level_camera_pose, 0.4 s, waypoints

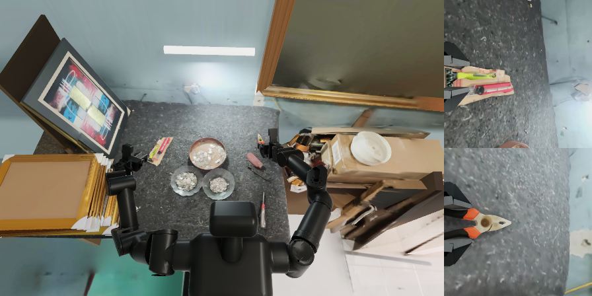R 273 1279 793, -21 70 68, 98 11 18, 41. L -419 1197 663, 28 57 77, 94 0 -34, 29. Camera 1300, 1 86 52, 100 -2 0
R568820448479570568598511518041 L395799416528557577594500466029

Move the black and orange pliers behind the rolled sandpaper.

R568819449479570569598511518060 L395799416528557577594500466030
